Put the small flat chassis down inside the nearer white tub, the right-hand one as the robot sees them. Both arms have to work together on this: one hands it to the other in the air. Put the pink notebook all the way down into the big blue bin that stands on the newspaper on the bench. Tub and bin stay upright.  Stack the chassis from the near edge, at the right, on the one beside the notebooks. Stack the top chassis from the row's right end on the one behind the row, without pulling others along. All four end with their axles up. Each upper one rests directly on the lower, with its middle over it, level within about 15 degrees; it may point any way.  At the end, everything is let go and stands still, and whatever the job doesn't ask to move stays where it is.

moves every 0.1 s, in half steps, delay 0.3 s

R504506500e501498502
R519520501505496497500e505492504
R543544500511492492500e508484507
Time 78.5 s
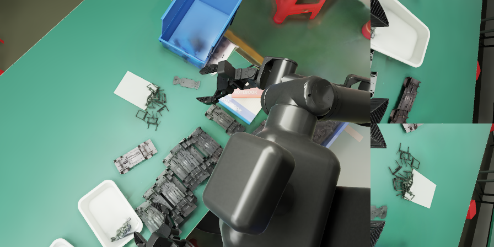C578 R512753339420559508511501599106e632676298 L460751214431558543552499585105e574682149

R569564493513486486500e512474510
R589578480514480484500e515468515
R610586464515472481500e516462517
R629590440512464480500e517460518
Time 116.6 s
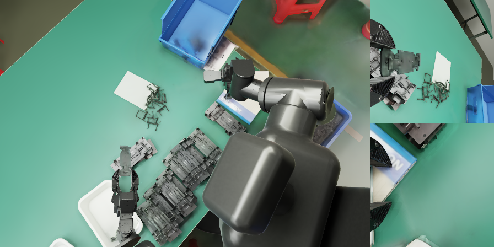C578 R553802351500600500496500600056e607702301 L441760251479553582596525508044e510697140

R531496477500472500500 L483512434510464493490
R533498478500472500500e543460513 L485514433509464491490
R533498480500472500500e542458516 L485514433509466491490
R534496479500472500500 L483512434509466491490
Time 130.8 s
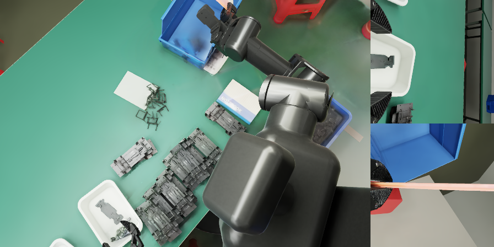C578 R547733419517541590564426522007e598701320 L432758199431547555562500578090e544688132

hold
R495518507495500498493
R489534517489502497493
R483548527486506494493
R478552532483506493493
R476556531481506494493
R477554533481506494493
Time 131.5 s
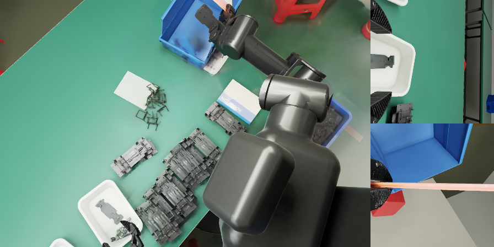C578 R545739421520546587562426525007e594702323 L432758199431547555562500578090e544688132

R477558526480504492493
R480558522479504491493
R486562512476500490493
R489564508476498488493e464470551
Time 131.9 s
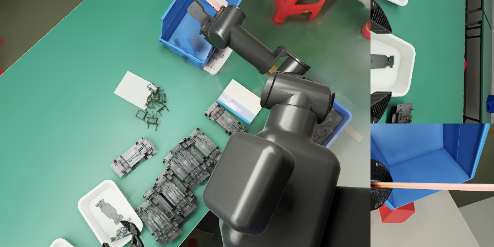C578 R541753427526558577559427535007e582701332 L432758199431547555562500578090e544688132

R496564500474496485493e467466549
R501560497474494485493
R499560494475494484493
R502558495476496481493
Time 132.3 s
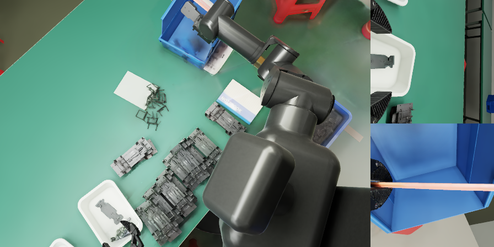C578 R539766427529569566552430549007e572696340 L432758199431547555562500578090e544688132

R500552500481498481493
R501542506488498482493
R493540495494498489514
R484542479499498498510
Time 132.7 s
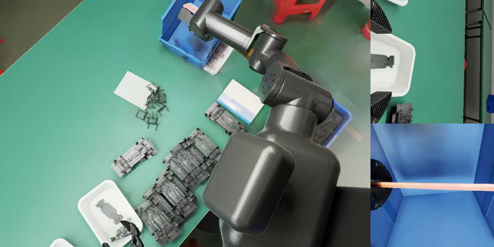C578 R539779425537575556542433562007e563692345 L432758199431547555562500578090e544688132

R482550471501498502517
R489554472500500500511
R497554477500500500519
R494550485501498502514
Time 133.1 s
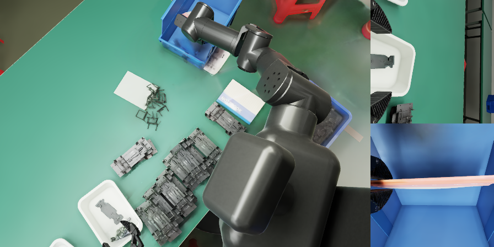C578 R536788422537574556540433562020e554692343 L432758199431547555562500578090e544688132

R490530481498498501518
R481512469496500502512
R474476468495500503507
R471454466494500506500
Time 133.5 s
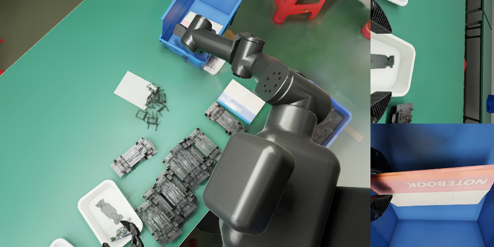C578 R534796418536574556540433563040e553695340 L432758199431547555562500578090e544688132

R469420480496498514536
R472402485494496519536
R474388502496494527528
R472388508500492534511
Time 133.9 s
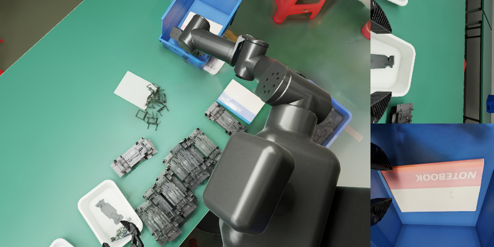C578 R529785411532579552543439567060e560696340 L432758199431547555562500578090e544688132

R477386512503492535500
R482388509503490532500
R488408511502492526500
R491428509502494521500
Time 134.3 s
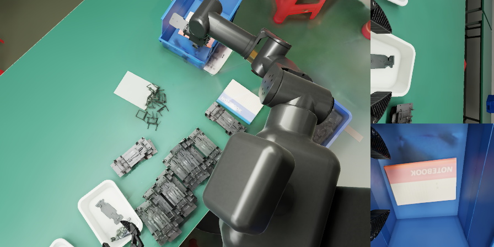C578 R523766410512585552551450570080e573694342 L432758199431547555562500578090e544688132

R496462505501498511500
R499484503e514486509
Re506488508
R506502503
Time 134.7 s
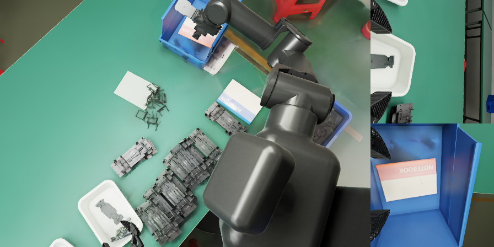C578 R521752412498585553555457571080e583690344 L432758199431547555562500578090e544688132

R505504502
R503502501
hold
hold
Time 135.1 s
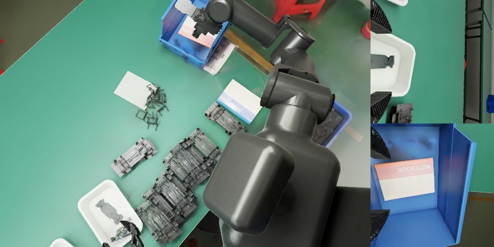C578 R520752412498585553555457571080e584689345 L432758199431547555562500578090e544688132

hold
hold
hold
hold
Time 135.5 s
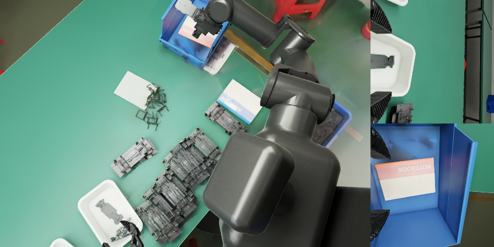C578 R521752412498585553555457571080e584689345 L432758199431547555562500578090e544688132

hold
hold
hold
hold
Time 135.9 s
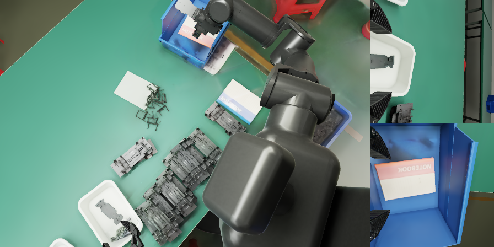C578 R521752412498585553555457571080e584689345 L432758199431547555562500578090e544688132

hold
hold
hold
hold
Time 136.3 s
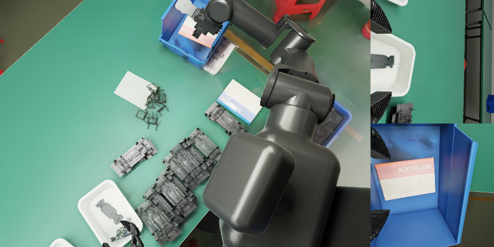C578 R521752412498585553555457571080e584689345 L432758199431547555562500578090e544688132

hold
hold
hold
hold
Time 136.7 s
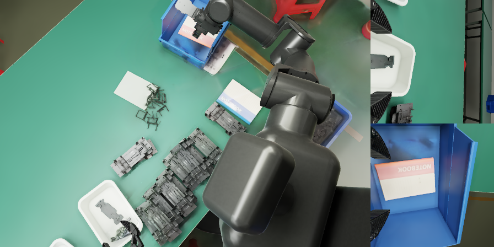C578 R521752412498585553555457571080e584689345 L432758199431547555562500578090e544688132

done
